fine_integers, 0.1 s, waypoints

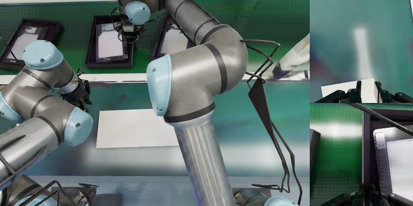R 739 127 38, 1 7 -100, 1 100 7, 12. L 359 267 108, 0 1 -100, 98 -18 0, 26. Camera 74 -14 779, 40 3 -91, 0 -100 -4
73936,12682,3764,129,31308,1166,1167,35908,26663,10773,-24055,-20155,-83,2611

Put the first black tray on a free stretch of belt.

74033,12780,3111,70,31324,1101,0,35919,26694,10796,-24035,-20164,-44,2644
